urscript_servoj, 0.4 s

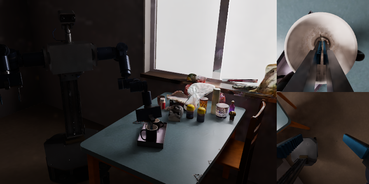R joints 166 -58 58 129 93 -135 -94, 380 -419 318, 28 2 -96, -2 -100 -3, 92. L joints -132 -98 106 -61 1 85 -18, 697 360 81, 32 0 -95, 0 -100 0, 4. Torso joints 557. Base. Camera 1914 -306 862, -85 40 -34, 43 90 0
servoj([2.8927, -1.0073, 1.0156, 2.2442, 1.6207, -2.3629, -1.6486]) # right
rq_move(1) # right
servoj([-2.2970, -1.7152, 1.8540, -1.0655, 0.0168, 1.4878, -0.3205]) # left
rq_move(243) # left
set_torso([0.557])
set_base([0.000, 0.000, 0.0000])

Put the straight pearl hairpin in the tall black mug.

servoj([-2.2960, -1.7152, 1.8540, -1.0669, 0.0170, 1.4878, -0.3205]) # left
rq_move(208) # left
set_base([0.000, 0.000, 0.0006])
